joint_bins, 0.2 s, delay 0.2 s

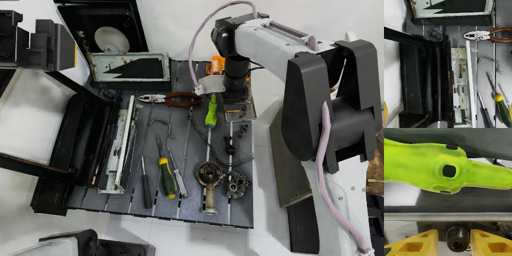R joints 24 140 116 -67 1 -74, 427 -42 15, -2 -1 -100, 99 14 -2, 23. L joints 14 78 99 -83 6 11, 281 281 322, 48 2 -88, 2 -100 -1, 94. Camera 55 2 558, 46 10 -88, 11 -99 -6

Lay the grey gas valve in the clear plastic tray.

131 99 93 138 126 148 109 128 128 128 128 128 128 255
